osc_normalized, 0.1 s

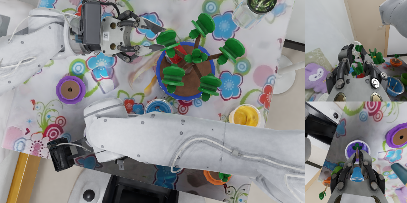R 214 178 88, -15 22 -97, 83 55 0, 8. L 435 80 304, 13 -95 28, -96 -20 -22, 20. Camera 281 65 849, 6 0 -100, 24 -97 2

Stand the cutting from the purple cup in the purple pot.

[-0.003, -0.004, 0.078, 0.000, 0.000, 0.000, 0.96, 0.000, 0.000, 0.000, 0.000, 0.000, 0.000, 0.65]
